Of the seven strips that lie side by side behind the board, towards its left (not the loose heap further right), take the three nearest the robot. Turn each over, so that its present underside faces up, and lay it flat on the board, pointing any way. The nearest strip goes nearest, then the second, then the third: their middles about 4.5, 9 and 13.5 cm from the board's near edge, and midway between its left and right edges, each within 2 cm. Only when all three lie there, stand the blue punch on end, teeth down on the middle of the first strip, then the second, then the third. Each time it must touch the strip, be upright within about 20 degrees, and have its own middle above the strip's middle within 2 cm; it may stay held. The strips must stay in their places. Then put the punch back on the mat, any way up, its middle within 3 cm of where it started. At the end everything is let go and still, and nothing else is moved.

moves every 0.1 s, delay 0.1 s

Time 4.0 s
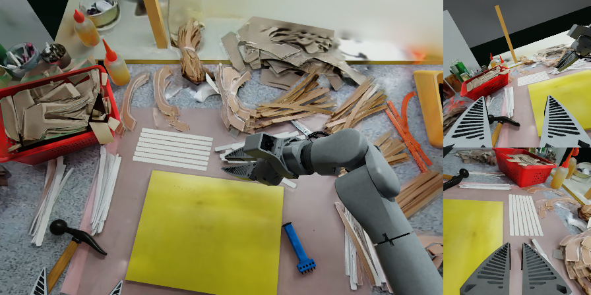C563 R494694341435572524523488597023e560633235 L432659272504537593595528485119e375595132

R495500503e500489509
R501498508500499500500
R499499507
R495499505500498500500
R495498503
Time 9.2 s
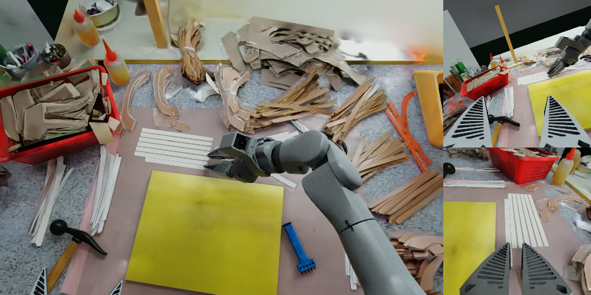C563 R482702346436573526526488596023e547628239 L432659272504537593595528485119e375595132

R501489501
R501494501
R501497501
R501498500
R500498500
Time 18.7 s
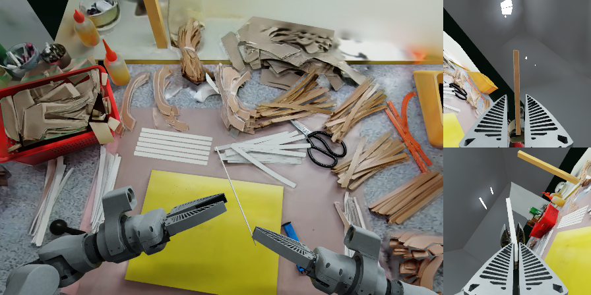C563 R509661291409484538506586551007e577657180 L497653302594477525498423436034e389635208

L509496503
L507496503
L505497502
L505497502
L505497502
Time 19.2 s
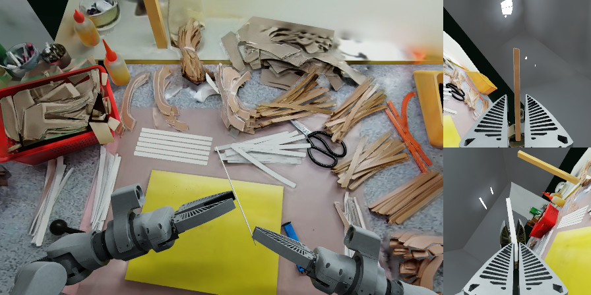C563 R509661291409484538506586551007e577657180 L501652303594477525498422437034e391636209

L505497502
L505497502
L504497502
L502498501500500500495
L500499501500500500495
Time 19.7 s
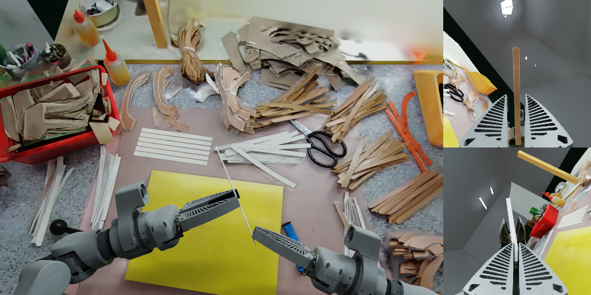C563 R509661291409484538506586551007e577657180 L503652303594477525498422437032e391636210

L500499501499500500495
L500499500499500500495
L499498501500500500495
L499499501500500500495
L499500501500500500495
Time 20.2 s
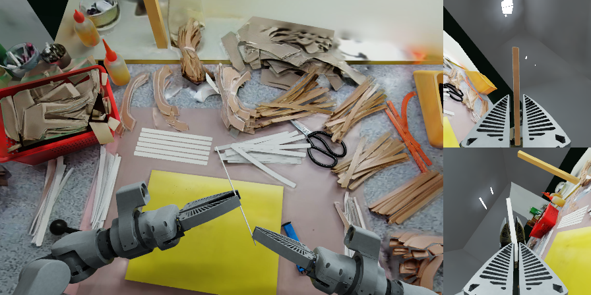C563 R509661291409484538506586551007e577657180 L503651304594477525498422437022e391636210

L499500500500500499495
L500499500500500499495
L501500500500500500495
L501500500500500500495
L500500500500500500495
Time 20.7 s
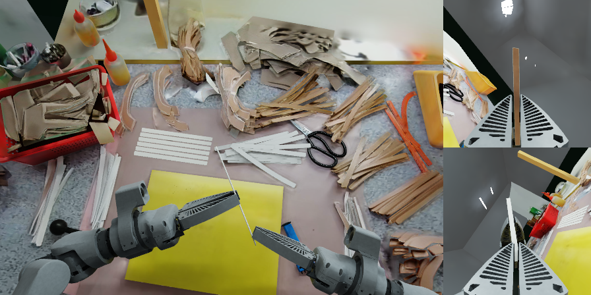C563 R509661291409484538506586551007e577657180 L503651304594477525497422437013e391636210

L500500500500500500495
L500500500500500500495
L500500500500500500495
L500500500500500500495
L500500500500500500508
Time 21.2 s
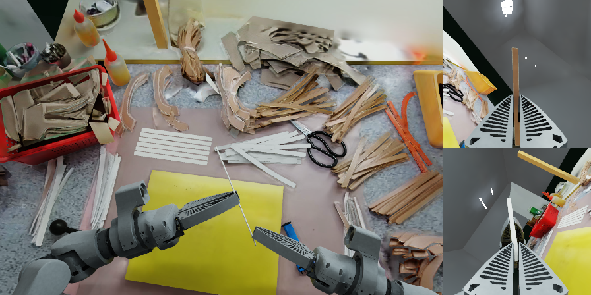C563 R509661291409484538506586551007e577657180 L503651304594477525497422437010e391636210

hold
hold
hold
R500500500500500500518
R500500500500500500518
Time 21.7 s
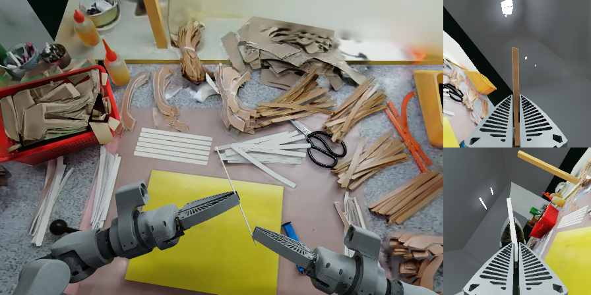C563 R509661291409484538506586551014e577657180 L503651304594477525497422437010e391636210

R500500500500500500510
hold
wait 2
R505499502 L499502499501501502500
R510497503 L499504497502502505500
R519497509500500499500 L496509494504505510500
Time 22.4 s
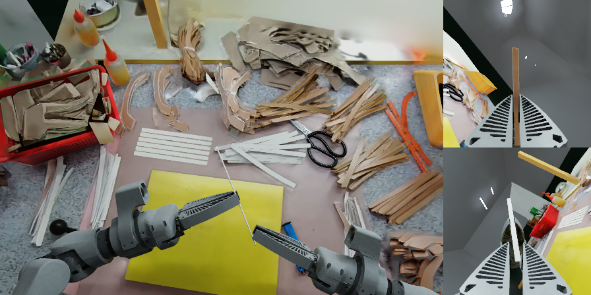C563 R510661291409483538505585552023e577656181 L503652303595478524498423437010e391635211

R525497513501499498500 L495513492505508514500
R519502521505498493500 L493512493506508516500
R509510525507496488500 L492512493507508517500
R503510528509496487500 L492513491507509517500
R502509529509496487500 L492512492506509517500
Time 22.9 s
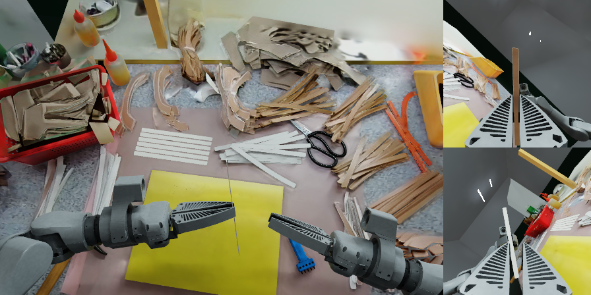C563 R517663300406492532513580558023e582652193 L500660298600504508508431428010e387626217

R500508529509496488500e507483536 L492512493506509517500
R500508529509496488500e506482535 L492511492507509516500
R503508530510497487500 L492511493507509516500
R501508530510497487500 L492512492507509517500
R498508528509496488500 L491510493507509517500
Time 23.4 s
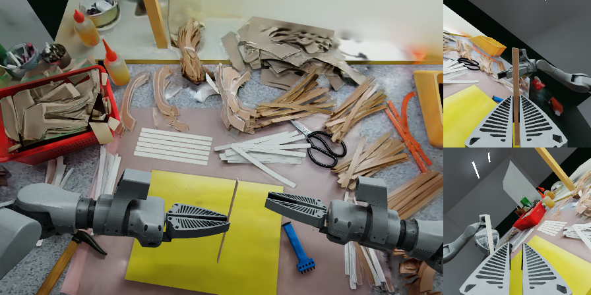C563 R517670312404510525525567570023e584644210 L496669294594532495514444418010e384615223

R496507527509496488500 L491510493506509516500e496474513
R495507526510496488500e496482528 L492511494506508516500e497474513
R494508524510496488500e496482526 L489509497508508517500
R497506527510497487500 L490510496508508517500
R494508525509496487500 L492510494507508516500
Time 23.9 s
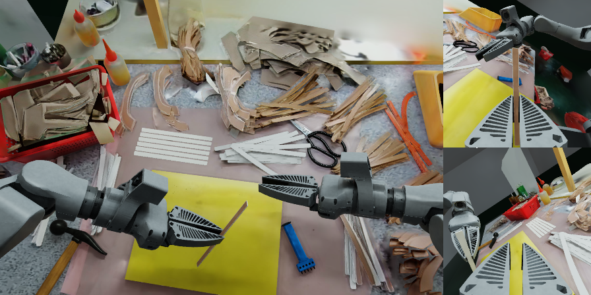C563 R514676322405525521531551580023e581638222 L492676290581556487515457411010e384606229

R490508522509496488500 L492511493507509516500
R489507521509496488500 L492510493507509517500
R487510519509496488500 L494509494507509516500e507478516
R486509519509496488500 L494509494507509516500e508477517
R485510517509496488500e494488513 L491507500508508517500
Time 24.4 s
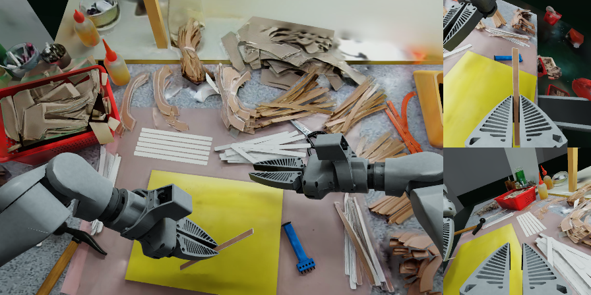C563 R508683332412545519534530589023e575632232 L487685284556581483509473404010e388597236

R484509517509496488500e494488512 L493507498508508516500
R487506519510496488500 L495508494507509516500
R485508517509496488500 L494509493507509516500
R483510515509496488500 L495508495507509516500e521476521
R482510515509496487500 L495508495507509516500e524473522
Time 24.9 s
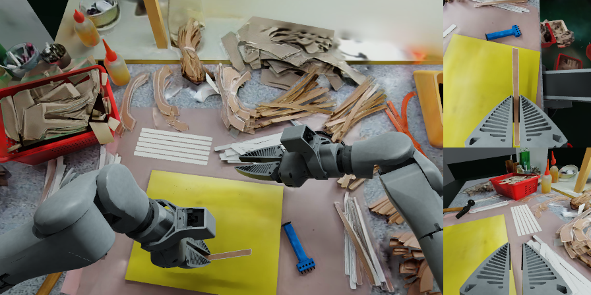C563 R501689340422560520532509594023e570628237 L481692280528595487500487401010e396590244

R482509514509495488500 L496504500508509516500
R484507512507496490500 L496505499508508514500
R491504509505498493500 L499502500505505509500
R494503507504499495500 L499505500503504507500e518488510
R496504506503499495500 L498508500503503506500e518489509
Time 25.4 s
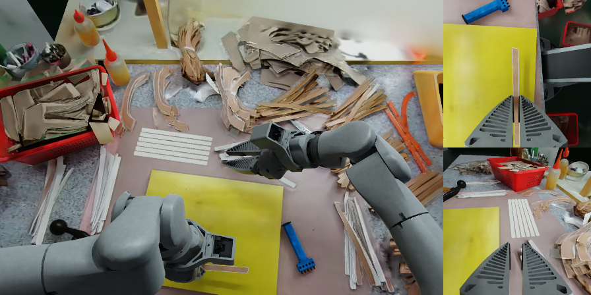C563 R494693344430568523527495596023e564626240 L479696279507600494490495401010e406583252

R496504504502499496500 L499506501503503505500
R498503505502499496500 L499505500503502505500
R501503504501500497500 L500502501502501503500
R501501503 L500502502
R502502502501500498500 L499504503
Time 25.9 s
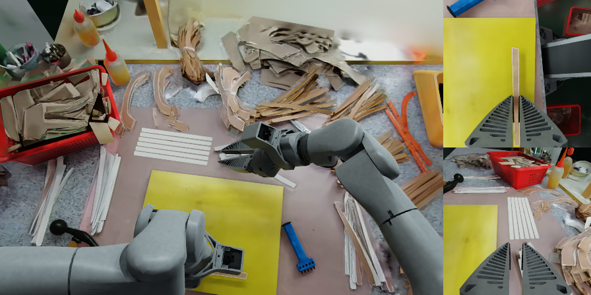C563 R492694345433571524525492596023e562625241 L478699278500600498487498401010e412581254

R501502502 L499506502
R501503502 L500506501e503496501
R502503503501500498500 L501506500e504495502
R502502503 L502502503
R502501502 L501501501
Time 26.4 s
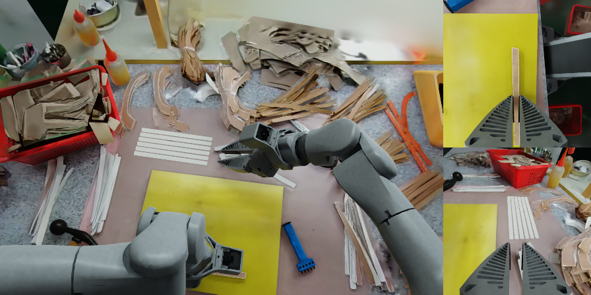C563 R491694346434571524525491596023e562625241 L478701279499600498487498401010e413580255

R502501502
R502501502
R503501502
R502501501
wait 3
R494501502501501499500 L500502500
R487502504 L500504500
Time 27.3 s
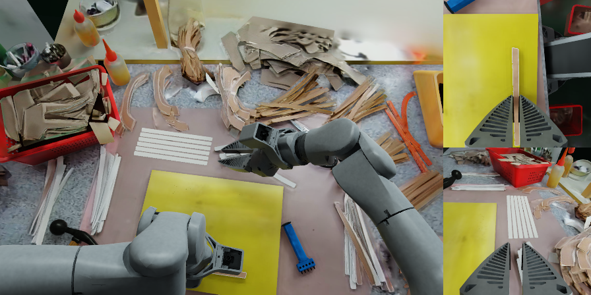C563 R492695347435572525525489596023e561625241 L478701279500600498487498401010e413580255

R474505504502503499500 L501505499
R467506506504504499500e484507496 L501505498
R474506500 L501504498e504495501
R477506500501502500500 L500503499500500500522e504493501
R479506504501503499500 L501498504501501500522
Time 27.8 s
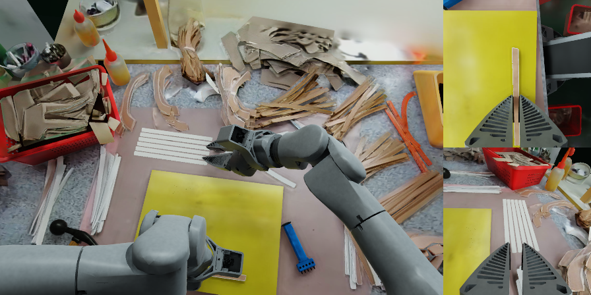C563 R480697351438572532529483594023e555627240 L478703278500600498487498401019e414580255

R478506501501503500500 L501498502500501500513
R485505500
R488507498
R491508500
R491507500 Le504491501
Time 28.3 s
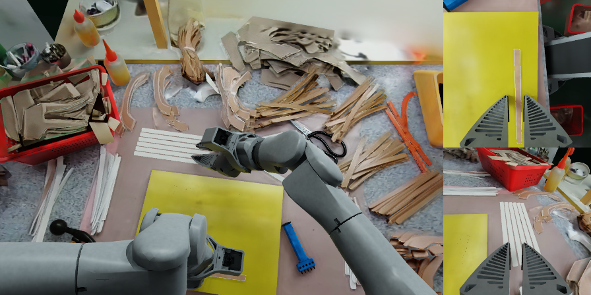C563 R473700351439572534532483593023e550627240 L478703278499600498486498401030e415578255

R492504501 Le504489501
R494504500 L501498505
R496504500
R497504500
R498503500 Le505489501
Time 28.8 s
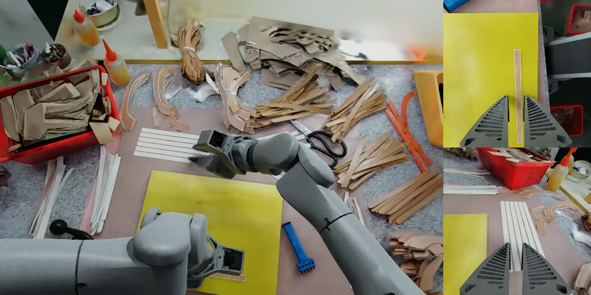C563 R471702352439572534532482593023e546626240 L478703279500600498486498401030e415576255

R498503500 Le505487501
R499503500 L501497504
R499502499e500503498
R499502499e501503498
R499502499
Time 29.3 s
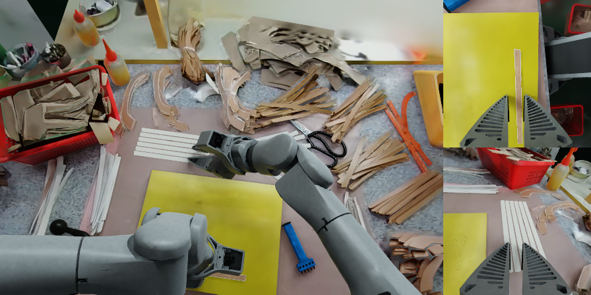C563 R471703352439572535532482593023e544626241 L478703279500600498486498401030e416574256

R500502499
R500502499
R500502499
R500502498
R500502498e502504498
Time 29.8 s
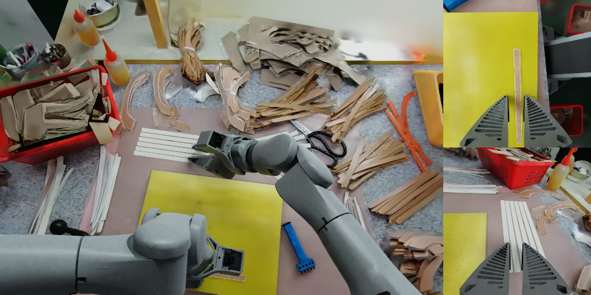C563 R471703352439571535532482593023e544626241 L478703278500600498486498401030e416573256

R500502498
R500502499
R500502499
Re502503498
R504502498e507504498 L500499500
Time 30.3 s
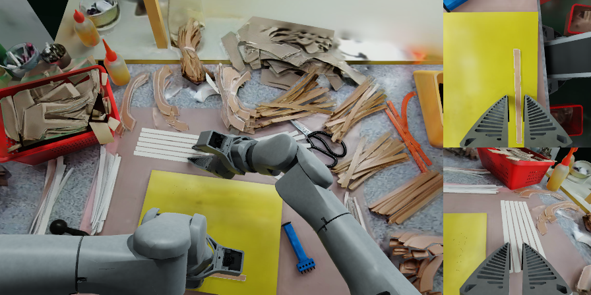C563 R471703352439571535532482593023e545626241 L478703278500600498486498401031e417573256

R509502497 L500498500
R513503496498501500500 L500496500
R515503496497501500500 L499495500
R516503496497500501500 L499492499e503485499
R517503496497501501500 L499491499e504482499
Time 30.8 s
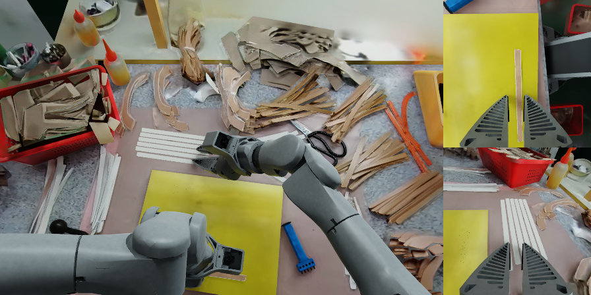C563 R475703351439572533532484594023e549627240 L477702277499600497487496401031e417571255

R518503497 L501487506
R517503497497501500500 L500489503
R515503497e504501500 L499491500
R514503498498500500500 L498492499e503486498
R509500497 L498494500e504485498
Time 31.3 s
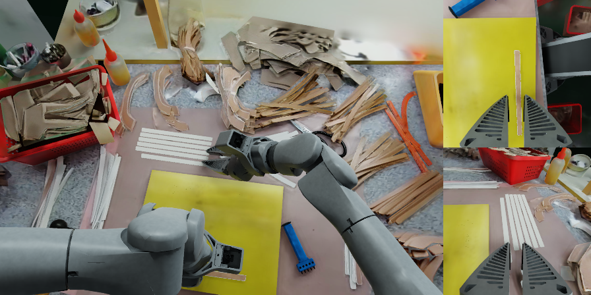C563 R481703349438572531532488594023e553628240 L477698277499600497487497401031e417566255

R505497499 L501494505
R503496500 L501496502
R501495500 L500498500
R501493501 Le505490499
R501493501 L500498500e507488499
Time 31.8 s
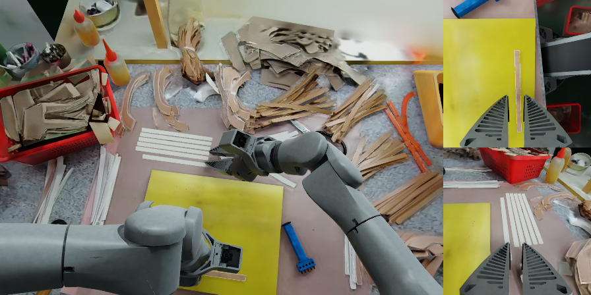C563 R483702349438573530532488594023e555628239 L477697277499600497487497401031e418562254

R500493501 L502496504
R500493501 L501498502
R500495501
R500496501
R499497501
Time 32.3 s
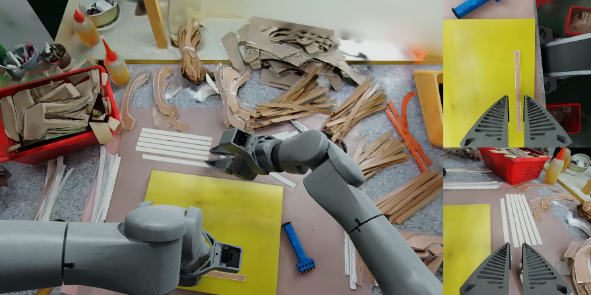C563 R483701348438573530532488594023e555628239 L477696279500600498486498401031e420559254

R499497501
R499497501
R499498500
hold
hold
hold
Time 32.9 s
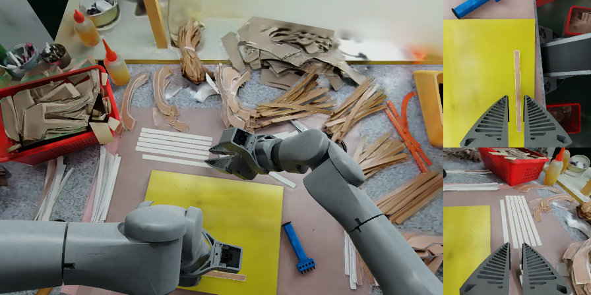C563 R483700349438572530532488594023e555628240 L477696279500600498486498401031e420559254

hold
R500501498498501501500
R500501496496501502500
R500503494495501502500
R498501494495501502500
R498502495495501502500
R498503497496501502500
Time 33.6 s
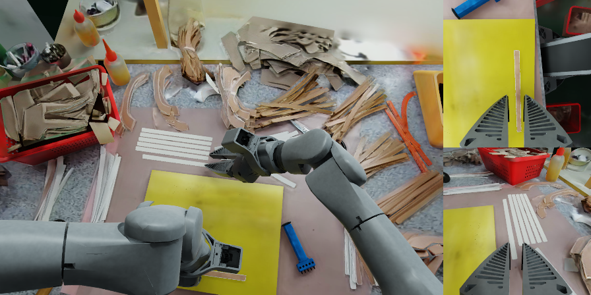C563 R483702345436573525535498594023e554627240 L477696279500600498486498401031e420559254

R498501499
R497500500
R498502501
R498503501
R498502500
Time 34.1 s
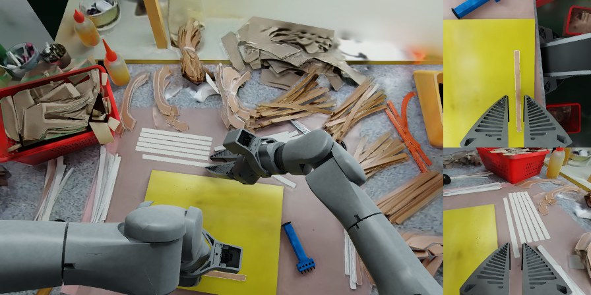C563 R483703345435572524535500594023e552627240 L477696279500600498486498401031e420559254

R498502500
R499502501
R499503500
R499502500
R499502500
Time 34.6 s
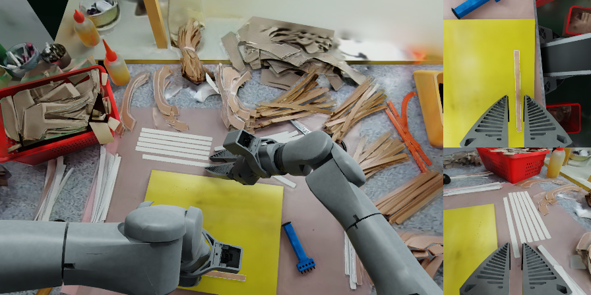C563 R483704345435572525535500594023e552627240 L477696279500600498486498401031e420559254

R499502500
R499502500
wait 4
R500502500500500499495
R500502500500500499495
R499502499500500499495
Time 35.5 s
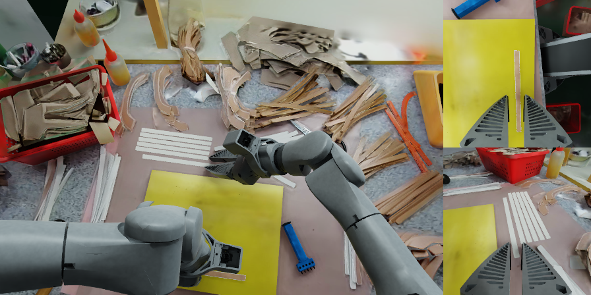C563 R482704345435572525535500594018e551626241 L477696279500600498486498401031e420559254

R499502499500500499495
R500502499500499499495
R501502499500499499495
R500501499500500500495
R500502499500500500495
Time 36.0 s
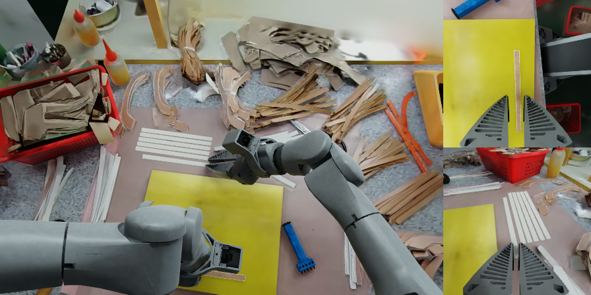C563 R482704345435572524535500594007e551626241 L477696279500600498486498401031e420559254

R501502500500500500495
R501501500500500500495
R501501500500500499495
R501501500500500499508
hold
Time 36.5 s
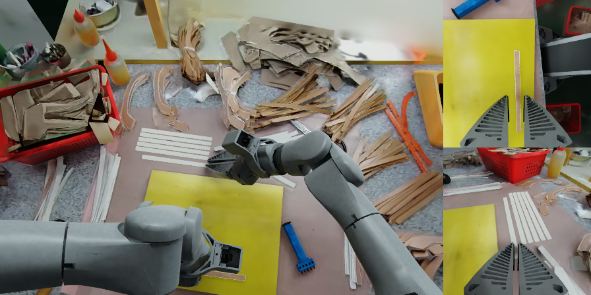C563 R482704345435572524535500594007e551626241 L477696279500600498486498401031e420559254

hold
hold
R501497500499501501500 L501498501500498498500
R501493500 L501496502499497495500
R501484498497502505500 L502493506497495490500
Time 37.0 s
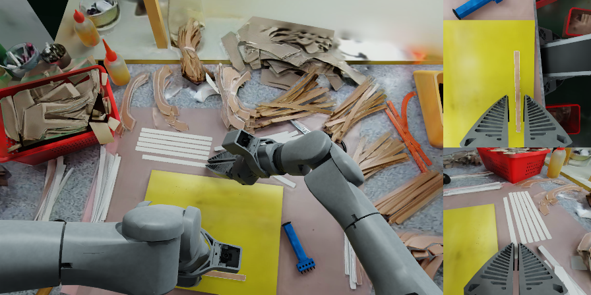C563 R482704345435572524535500594007e552627240 L478695278501600497488498401031e418559253

R500477496496502508500 L504490507495493487500e471499488
R506480490495503509500 L503487512495492485500
R508482486494504511500 L504486511495491484500
R512488481493504511500 L503486511495490483500
R513490479492504511500 L503487509494490483500
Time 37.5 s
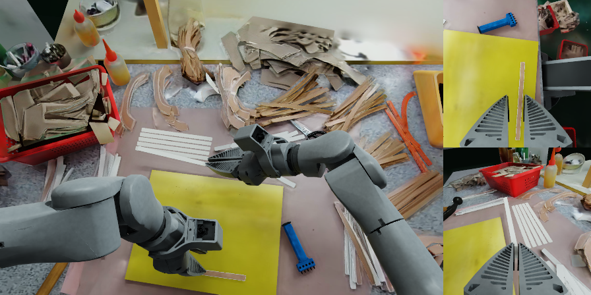C563 R483693341426563522538513591007e560630237 L480690281525596490498490401031e404560248

R513491479492504511500 L503487509493491483500
R513491479493504511500 L503488509494491483500
R513490479493504511500 L503488509494491483500
R513491478493504511500 L503488508494491484500
R512491478493504511500 L502488509494490484500
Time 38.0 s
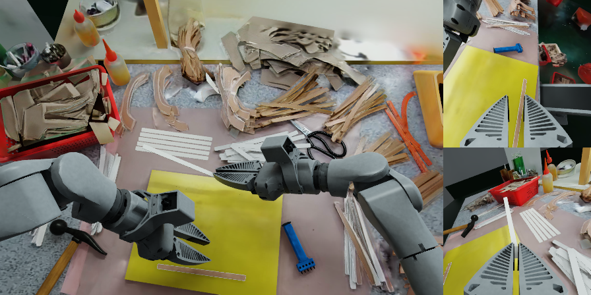C563 R489687331415549521540532586007e571637229 L484683285554583485508477403031e391567241

R512492478493504511500 L502489508494491483500e484523488
R512491478493504511500 L501490508494491483500e486524489
R512491478492504511500 L501493505492491484500
R512491478492504511500 L501491507493491484500
R512491478493503511500 L501490509494491484500
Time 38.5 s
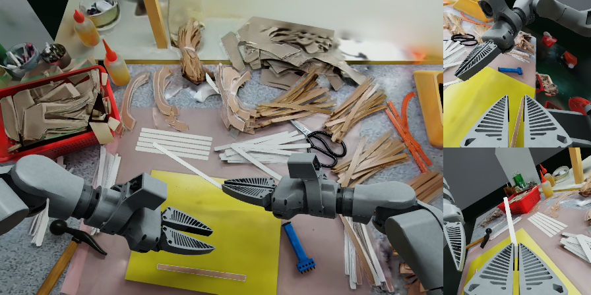C563 R494679320408531523537552577007e578643216 L487674289580559487514461409031e385577236

R512491478493503511500 L501491508494491484500
R512490478493504511500e505513474 L501490508494491484500
R511490478493504511500e504513472 L501490507494491484500
R508491475492503511500 L501491507494491484500
R509491477493503511500 L501491507494491485500
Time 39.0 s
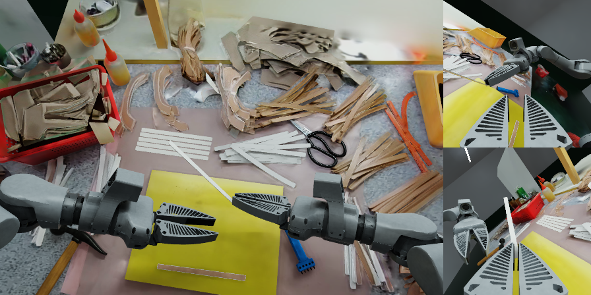C563 R500673310405515526529567569007e581649204 L490667293595532495514446417031e383585234

R511491478493504511500 L500491507494491485500
R511491478492504511500 L501490507494492484500e499526494
R511491478492504511500 L501492507494492484500e500527494
R511491478493504511500 L501498503492492484500
R509492479494503510500 L502495503493492486500
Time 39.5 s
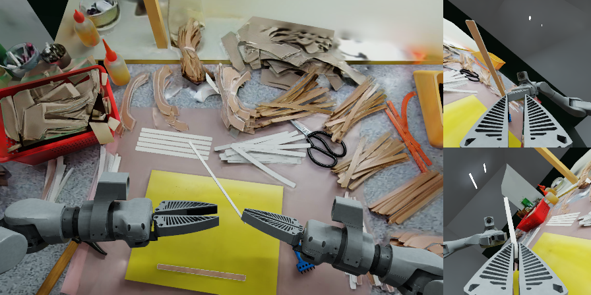C563 R505667301405500532520578559007e582652193 L492660297600507506509435425031e383595232

R505496486496502506500 L501497502496495491500
R505495489496502505500 L501497502497496492500
R506492490496502506500 L501494505497495491500
R505494490497501505500 L502496503497495491500
R503496493498501504500 L501497501498497494500
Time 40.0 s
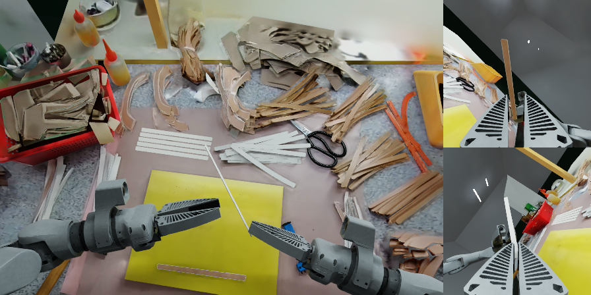C563 R508665294407491536512584552007e583654183 L493655300598489518504427432031e384602231

R503495495499501503500 L501498500498498495500
R503494495499501503500 L501496502498497494500
R503494496499501503500 L501497502498497495500
R502496496498501503500 L501498501498498495500
R502496497 L501498501499498496500e500510495
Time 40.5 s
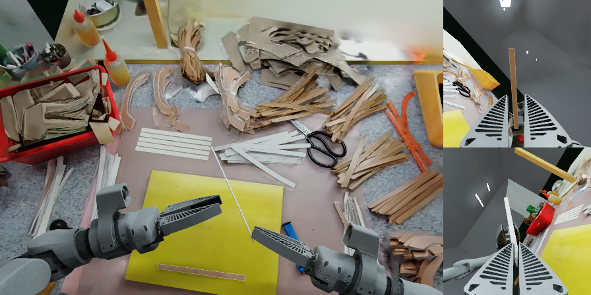C563 R509663292408488537509586551007e582654180 L494653301596482522500424434031e385605230

R502496497499501502500 L500499501499498497500e499510494
R503495497 L501505497498498497500
R502497498 L501505497
R501497499e496502499
R501497500
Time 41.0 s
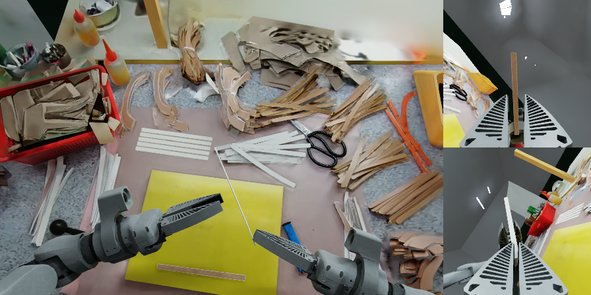C563 R510662290409486538508587549007e582655178 L494652302594477525498424436031e385609229

R499498500
hold
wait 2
L505500502499500500500
L510500503498501500500
L513498503
